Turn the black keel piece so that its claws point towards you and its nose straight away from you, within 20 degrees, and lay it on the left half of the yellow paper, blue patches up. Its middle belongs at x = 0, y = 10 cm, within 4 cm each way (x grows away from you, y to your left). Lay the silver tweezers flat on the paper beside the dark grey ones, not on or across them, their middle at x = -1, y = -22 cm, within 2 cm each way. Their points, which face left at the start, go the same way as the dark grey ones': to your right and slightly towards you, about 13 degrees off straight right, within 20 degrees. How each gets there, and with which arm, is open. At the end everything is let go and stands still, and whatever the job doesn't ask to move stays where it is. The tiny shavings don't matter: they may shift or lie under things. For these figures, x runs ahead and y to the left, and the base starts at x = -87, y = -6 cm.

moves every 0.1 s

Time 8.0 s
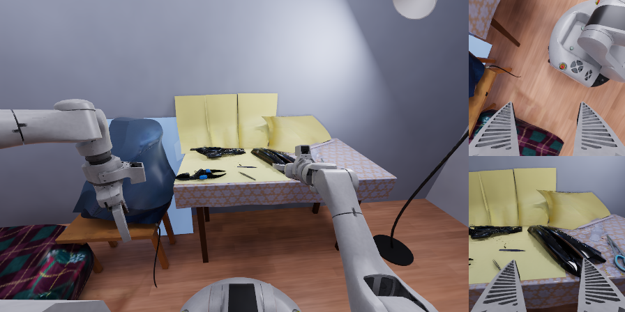C526 R562610446496543590600503503119e553590287 L412619363500600501548501412119e386506292 E500527

B522494494
B522494494
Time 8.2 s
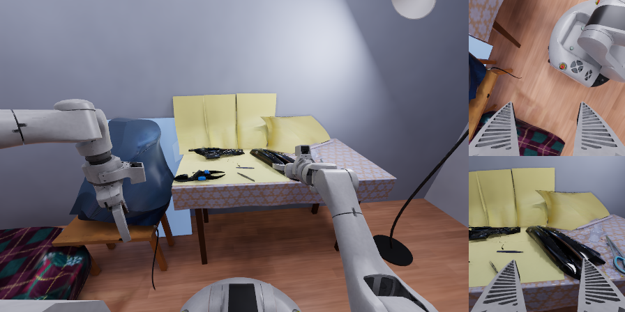C526 R562610446496543590600503503119e553590287 L412619363500600501548501412119e386506292 E500527

B522494494
B522494493
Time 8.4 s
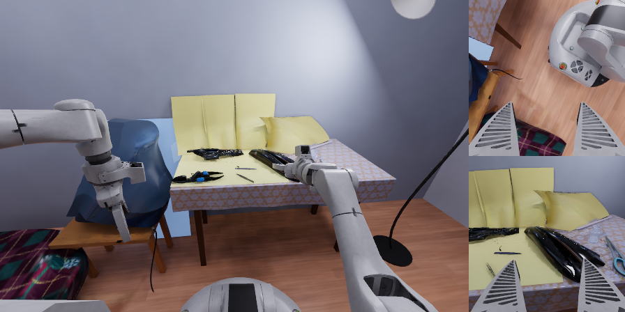C526 R562610446496543590600503503119e553590287 L412619363500600501548501412119e386506292 E500527

B522494493
B522494494
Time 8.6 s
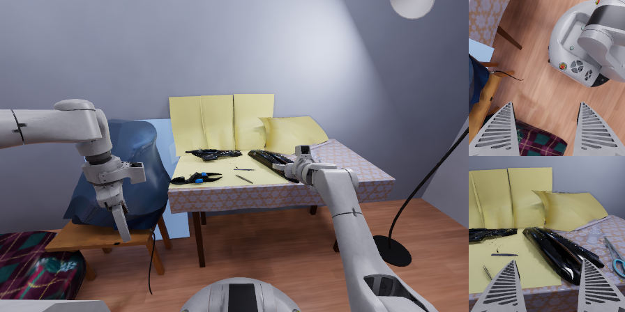C526 R562610446496543590600503503119e553590287 L412619363500600501548501412119e386506292 E500527

B522494494
B522494494
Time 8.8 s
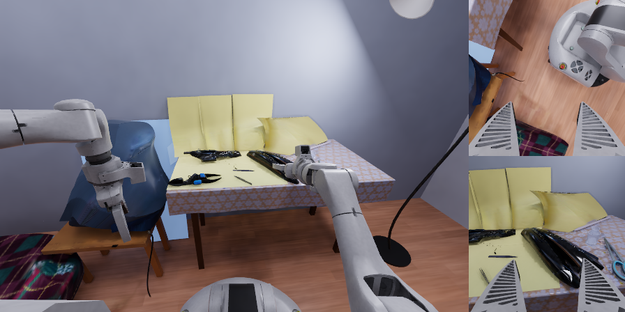C526 R562610446496543590600503503119e553590287 L412619363500600501548501412119e386506292 E500527

B522494494
B522494493
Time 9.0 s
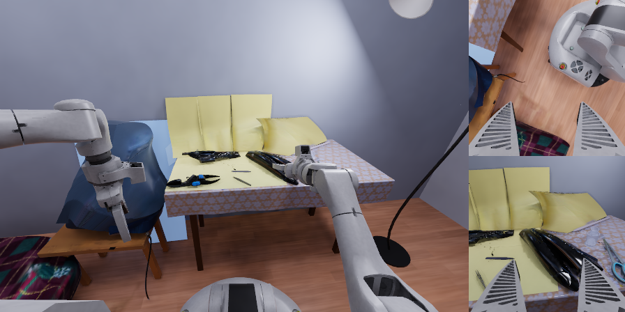C526 R562610446496543590600503503119e553590287 L412619363500600501548501412119e386506292 E500527

B522494493
B522494494
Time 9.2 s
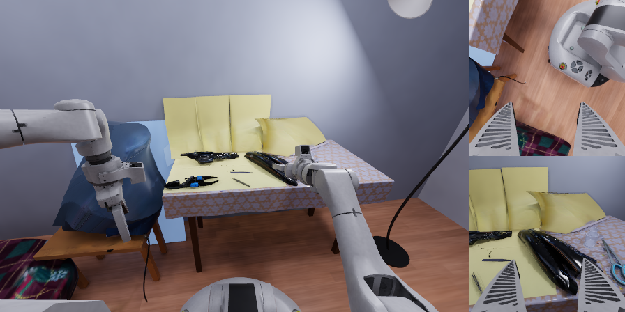C526 R562610446496543590600503503119e553590287 L412619363500600501548501412119e386506292 E500527

B522494494
B522494494
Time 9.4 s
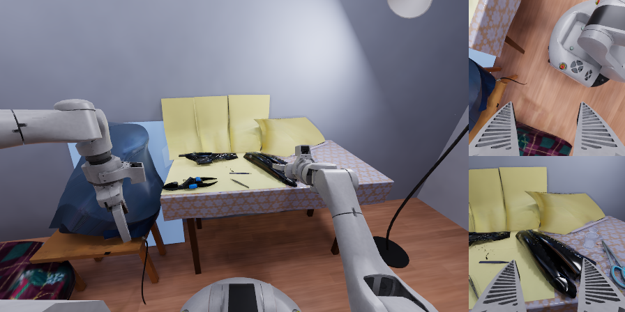C526 R562610446496543590600503503119e553590287 L412619363500600501548501412119e386506292 E500527

B522494494
B522494494
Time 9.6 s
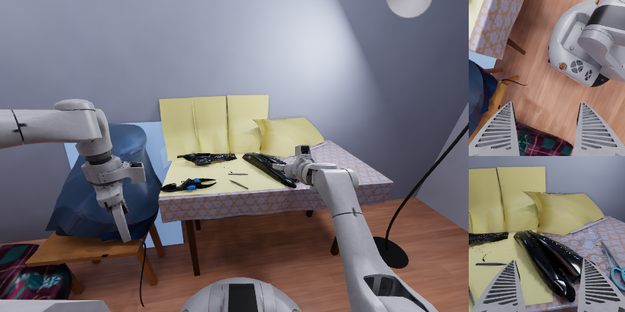C526 R562610446496543590600503503119e553590287 L412619363500600501548501412119e386506292 E500527

B522494494
B522494493
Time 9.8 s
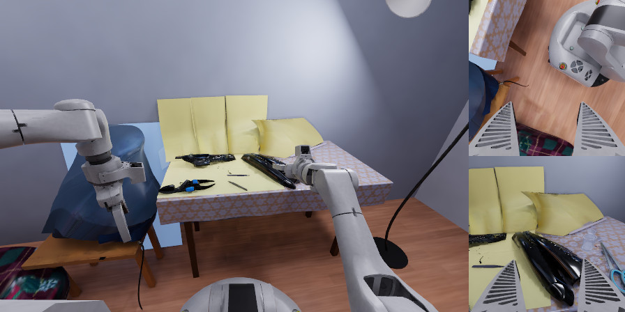C526 R562610446496543590600503503119e553590287 L412619363500600501548501412119e386506292 E500527

B522494493
B522494493
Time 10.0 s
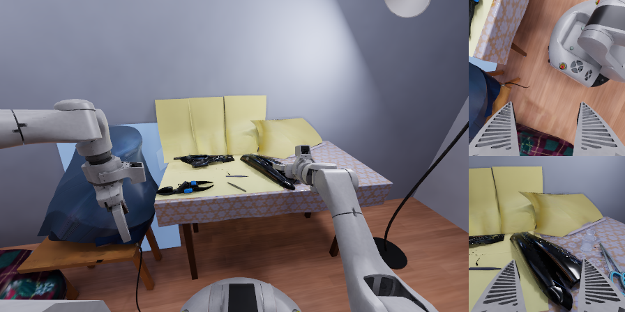C526 R562610446496543590600503503119e553590287 L412619363500600501548501412119e386506292 E500527

B522494494
B522494494
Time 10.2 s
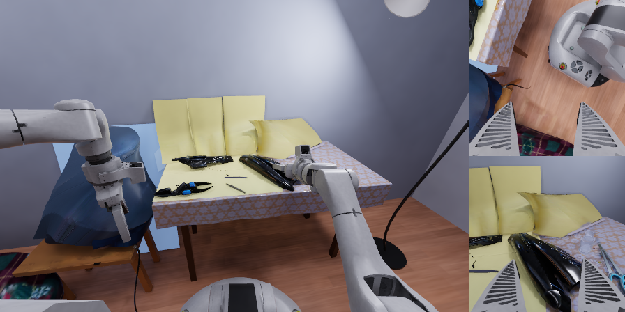C526 R562610446496543590600503503119e553590287 L412619363500600501548501412119e386506292 E500527

B522494494
B522494493
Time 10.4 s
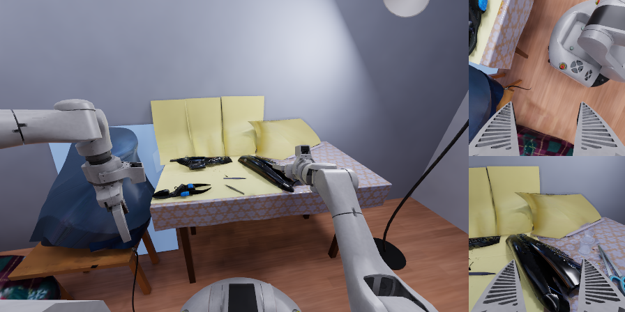C526 R562610446496543590600503503119e553590287 L412619363500600501548501412119e386506292 E500527

B522494493
B522494493
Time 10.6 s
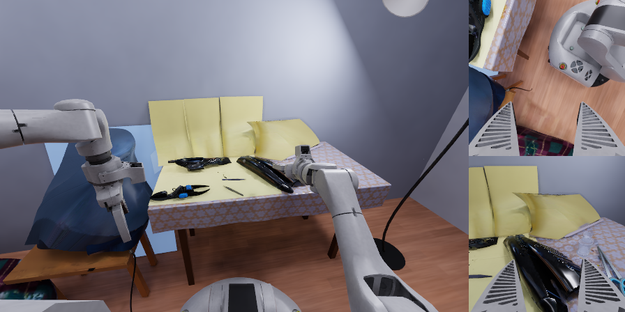C526 R562610446496543590600503503119e553590287 L412619363500600501548501412119e386506292 E500527

B522494494
B522495494
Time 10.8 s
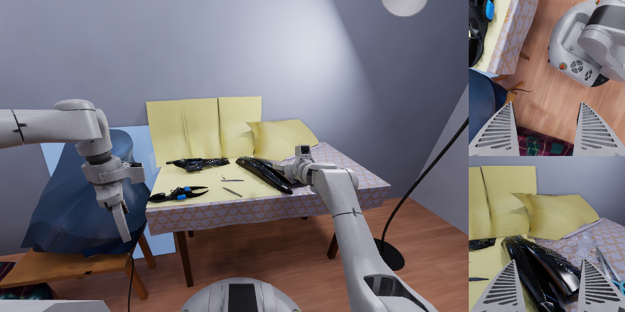C526 R562610446496543590600503503119e553590287 L412619363500600501548501412119e386506292 E500527

B522495494
B522495494
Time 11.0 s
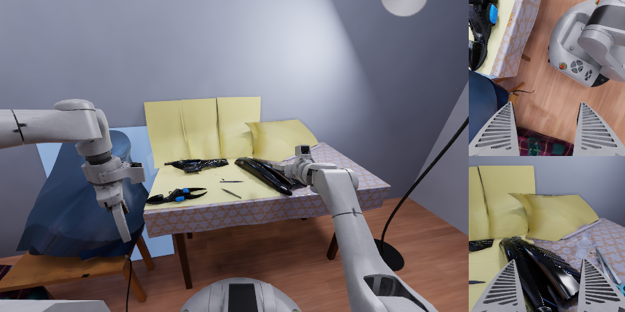C526 R562610446496543590600503503119e553590287 L412619363500600501548501412119e386506292 E500527

B522494494
B522494494
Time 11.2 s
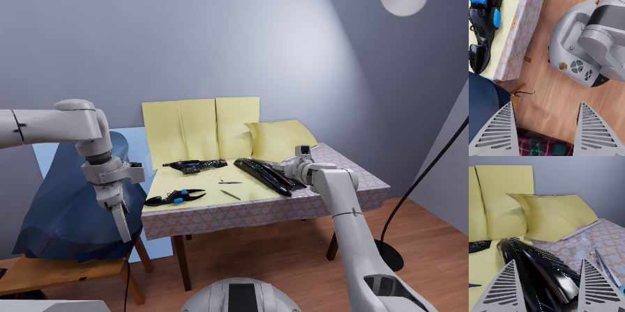C526 R562610446496543590600503503119e553590287 L412619363500600501548501412119e386506292 E500527

B522494493
B522494493
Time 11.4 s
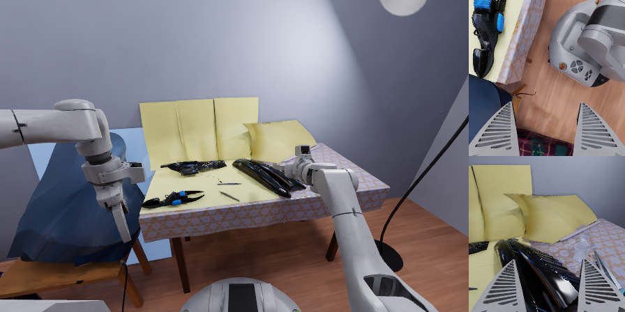C526 R562610446496543590600503503119e553590287 L412619363500600501548501412119e386506292 E500527

B522494494
B522494494
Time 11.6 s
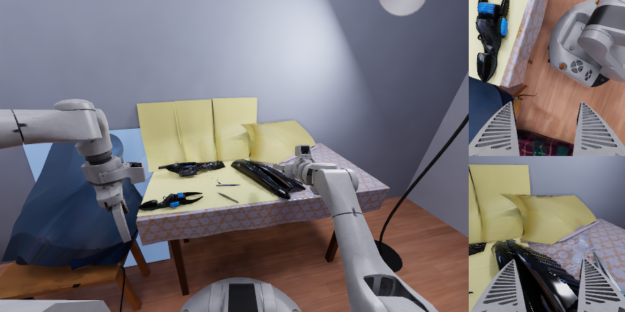C526 R562610446496543590600503503119e553590287 L412619363500600501548501412119e386506292 E500527

B522494494
B522494494
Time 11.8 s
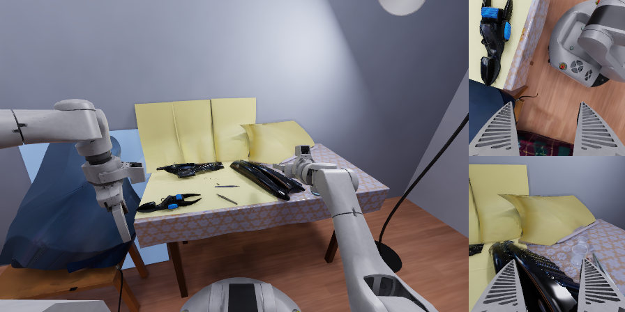C526 R562610446496543590600503503119e553590287 L412619363500600501548501412119e386506292 E500527

B522495493
B522495493
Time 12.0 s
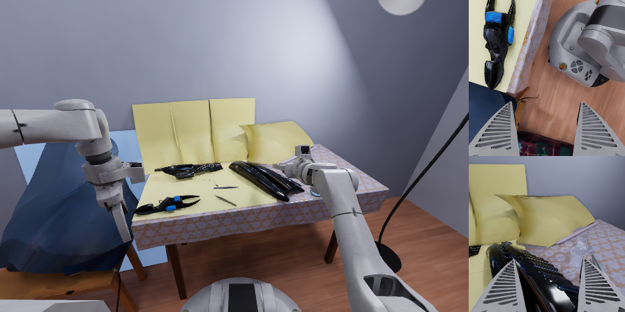C526 R562610446496543590600503503119e553590287 L412619363500600501548501412119e386506292 E500527

B522495494
B522494494
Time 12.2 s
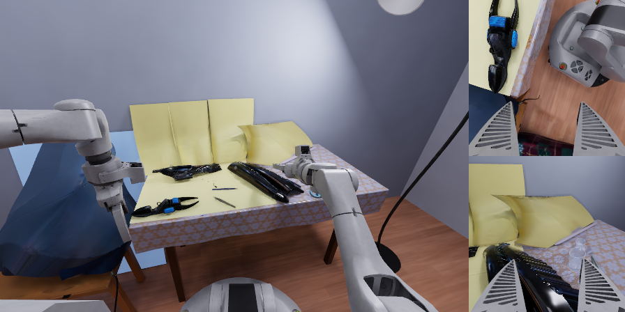C526 R562610446496543590600503503119e553590287 L412619363500600501548501412119e386506292 E500527

B522494494
B522494494
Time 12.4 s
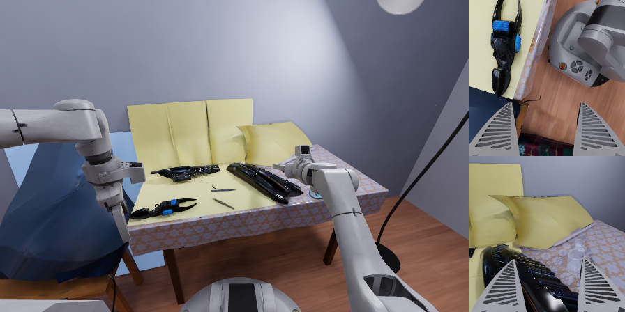C526 R562610446496543590600503503119e553590287 L412619363500600501548501412119e386506292 E500527

B522494493
B522494493
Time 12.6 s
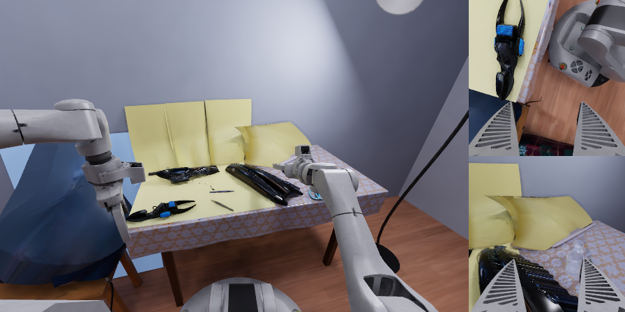C526 R562610446496543590600503503119e553590287 L412619363500600501548501412119e386506292 E500527

B522494493
B522495494
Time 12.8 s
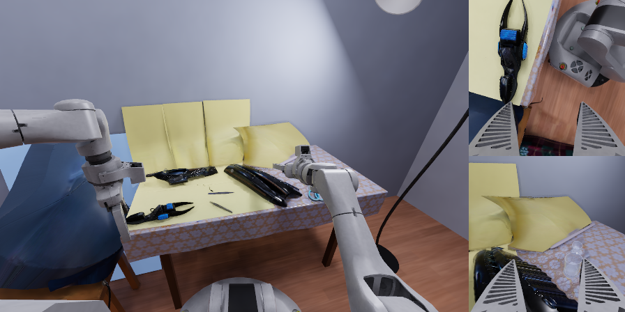C526 R562610446496543590600503503119e553590287 L412619363500600501548501412119e386506292 E500527

B522495494
B522495494
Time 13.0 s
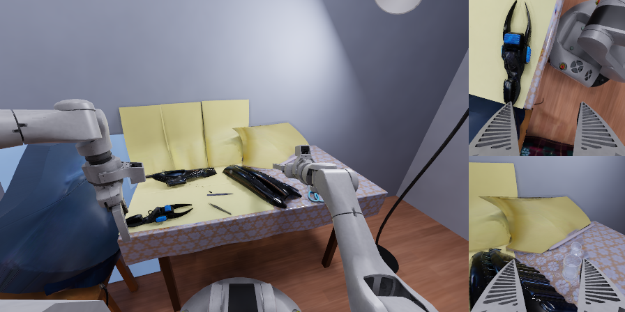C526 R562610446496543590600503503119e553590287 L412619363500600501548501412119e386506292 E500527

B522494494
B522494493
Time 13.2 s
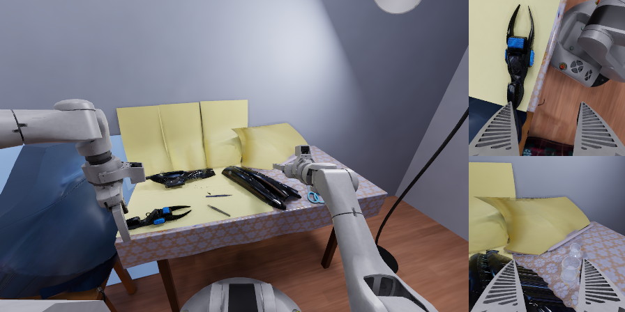C526 R562610446496543590600503503119e553590287 L412619363500600501548501412119e386506292 E500527

B522494493
B522494494
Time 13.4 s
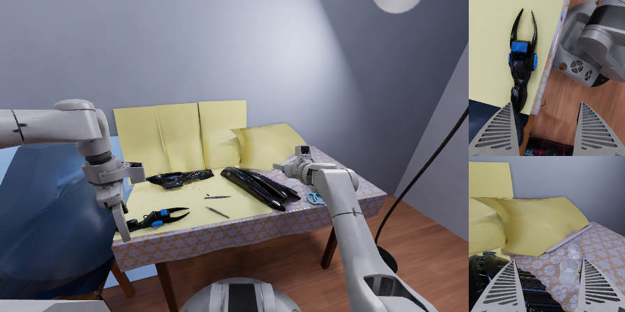C526 R562610446496543590600503503119e553590287 L412619363500600501548501412119e386506292 E500527

B522495494
B522495494
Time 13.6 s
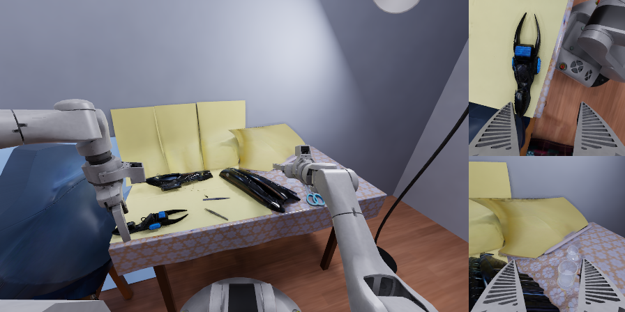C526 R562610446496543590600503503119e553590287 L412619363500600501548501412119e386506292 E500527

B522495494
B522495493
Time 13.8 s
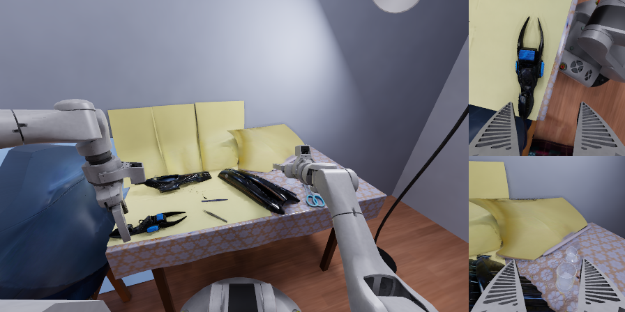C526 R562610446496543590600503503119e553590287 L412619363500600501548501412119e386506292 E500527

B522494493
B523494494
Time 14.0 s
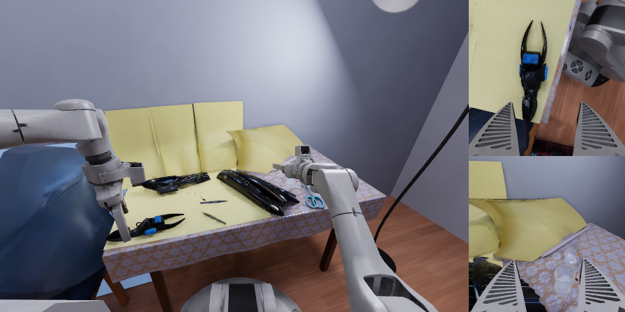C526 R562610446496543590600503503119e553590287 L412619363500600501548501412119e386506292 E500527

B523494494
B523494494
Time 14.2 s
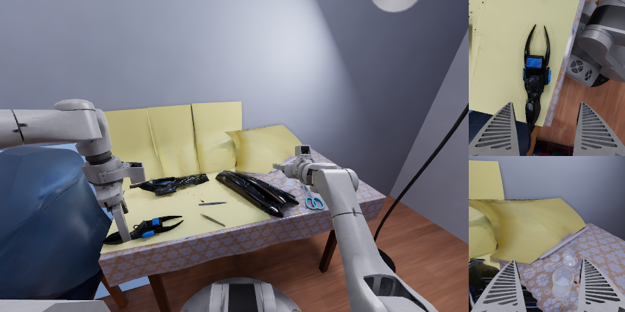C526 R562610446496543590600503503119e553590287 L412619363500600501548501412119e386506292 E500527

B522495493
B522495493
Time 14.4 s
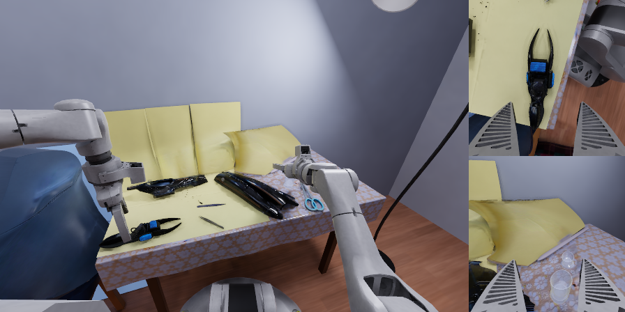C526 R562610446496543590600503503119e553590287 L412619363500600501548501412119e386506292 E500527

B522495493
B522495494
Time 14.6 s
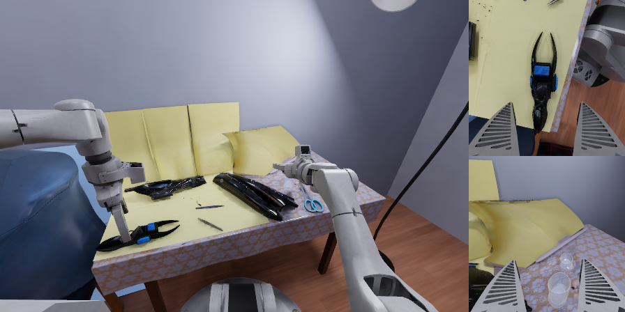C526 R562610446496543590600503503119e553590287 L412619363500600501548501412119e386506292 E500527

B522494494
B518495496
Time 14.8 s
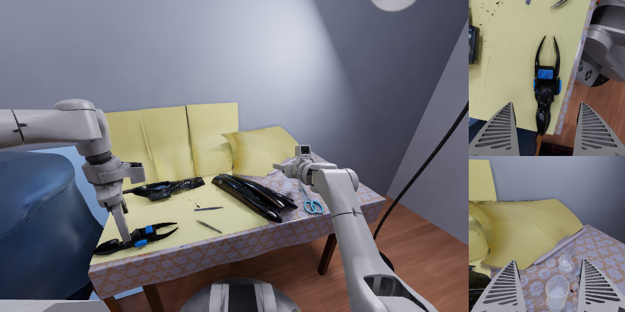C526 R562610446496543590600503503119e553590287 L412619363500600501548501412119e386506292 E500527

B513496497
B508497499
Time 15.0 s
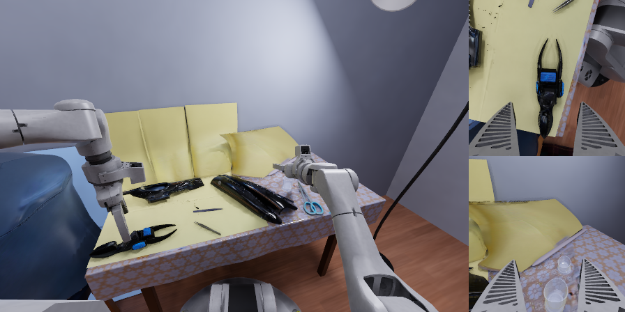C526 R562610446496543590600503503119e553590287 L412619363500600501548501412119e386506292 E500527

B505498499
hold
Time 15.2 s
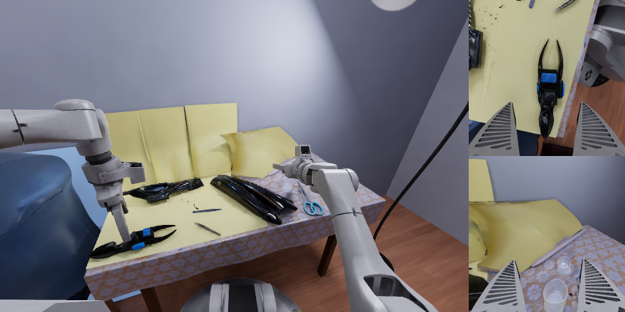C526 R562610446496543590600503503119e553590287 L412619363500600501548501412119e386506292 E500527

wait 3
L507512500499500501500
L515523500
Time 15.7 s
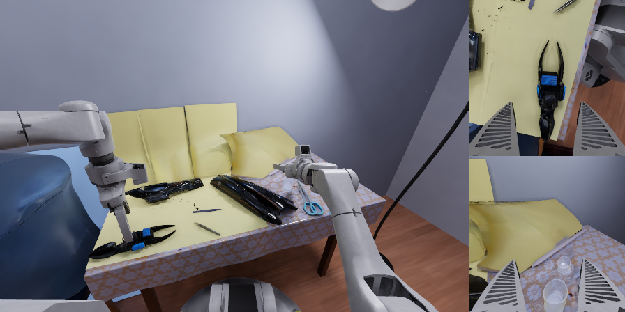C526 R562610446496543590600503503119e553590287 L414621364500600502547501412119e387507294 E500527

L512533497499500501495
L504535496499500501495
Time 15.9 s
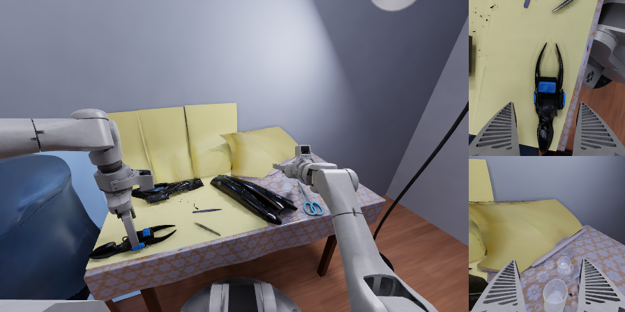C526 R562610446496543590600503503119e553590287 L416627364499600502547502412116e388510296 E500527

L501528496499499500490
L501520498499499500490e503503506
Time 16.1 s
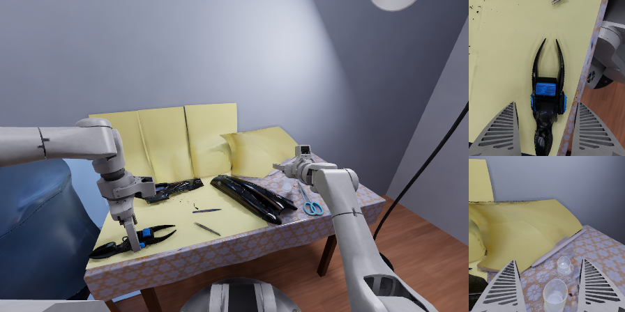C526 R562610446496543590600503503119e553590287 L416633363499600501548501412107e388512298 E500527

L500517498499500500492e503501506
L500507503501500500490
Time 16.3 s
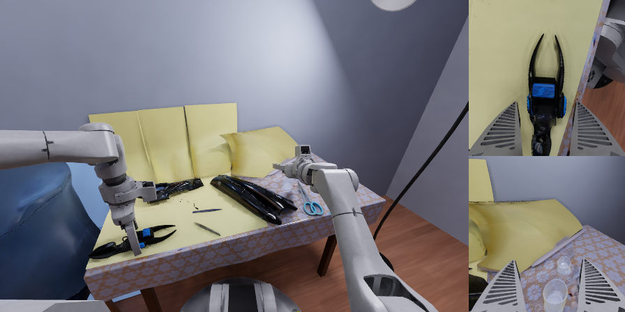C526 R562610446496543590600503503119e553590287 L416636363499600500548501412100e389512299 E500527

L500502502501500500490
L500501499500500500490
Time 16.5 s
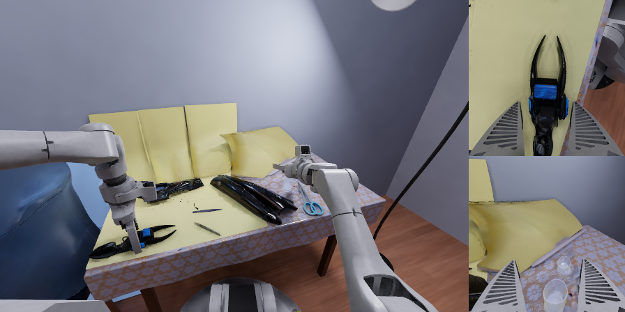C526 R562610446496543590600503503119e553590287 L416636363499600501548501412092e389512299 E500527

L500500499500500500490
L500500499500500500490
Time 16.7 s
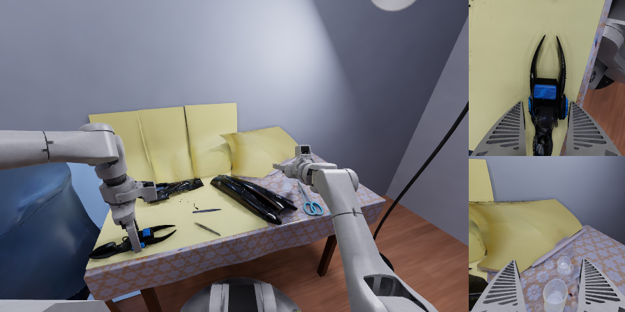C526 R562610446496543590600503503119e553590287 L417636363499600501548501412083e389512299 E500527

L500500500500500500490
L500500500500500500490
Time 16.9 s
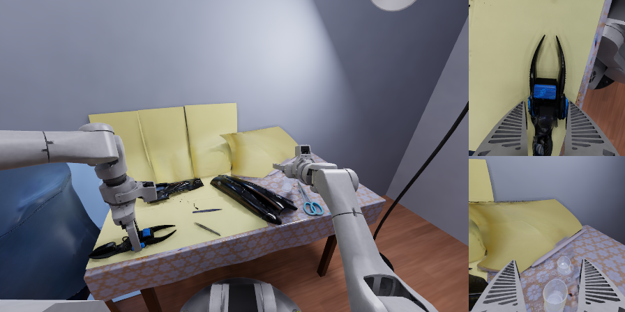C526 R562610446496543590600503503119e553590287 L417636363499600501548501412075e389512299 E500527

L500500500500500500490
L500500500500500500490
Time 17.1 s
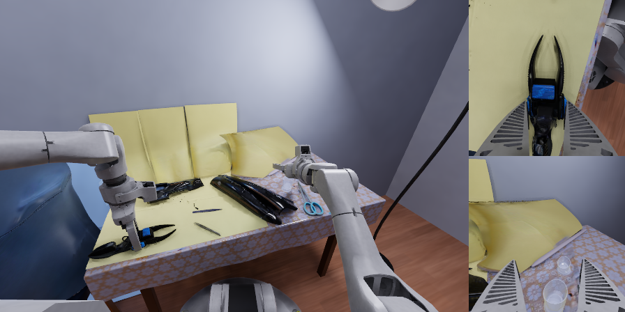C526 R562610446496543590600503503119e553590287 L417636363499600501548501412069e389512299 E500527

L500500500500500500490
L500500500500500500495
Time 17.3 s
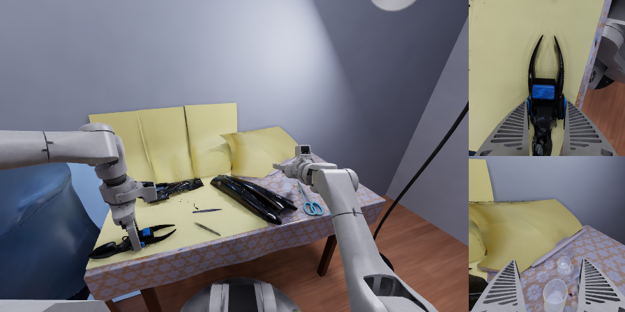C526 R562610446496543590600503503119e553590287 L417636363499600501548501412069e389512299 E500527

L500500500500500500495
L500494500500500500495
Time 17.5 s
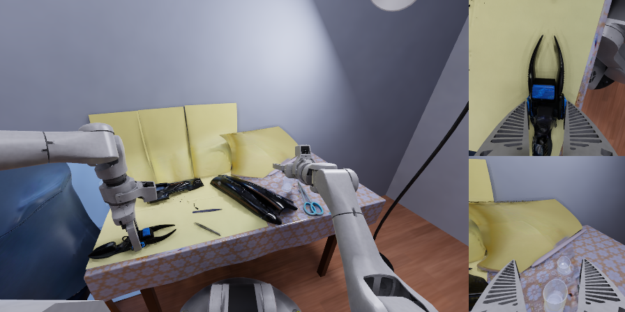C526 R562610446496543590600503503119e553590287 L417636363499600501548501412069e389512298 E500527

L500488500500500500505
L499480501
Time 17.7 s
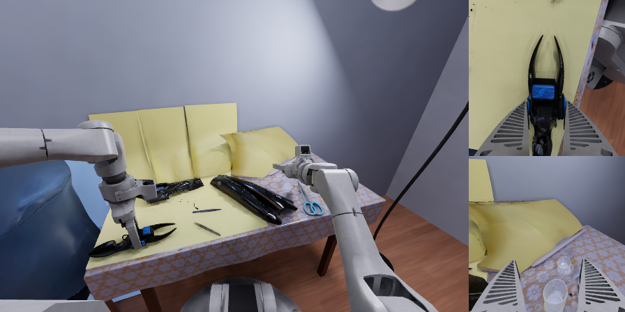C526 R562610446496543590600503503119e553590287 L417633363500600501547501412069e389511298 E500527

L498476501
L498484502
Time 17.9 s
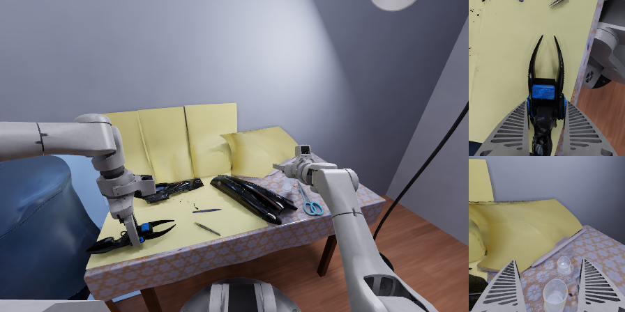C526 R562610446496543590600503503119e553590287 L417629363500600501547501412069e388509297 E500527

L498494501
hold
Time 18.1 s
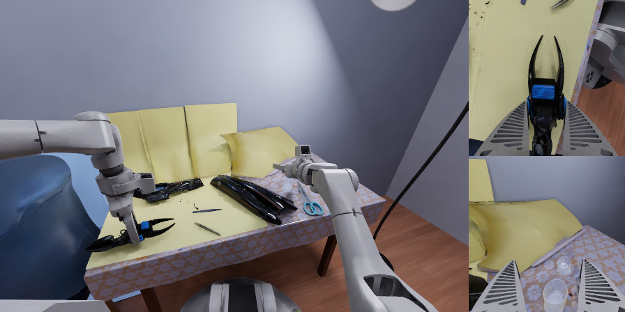C526 R562610446496543590600503503119e553590287 L417628363499600501547501412069e388509297 E500527

hold
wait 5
L498500501500505500500
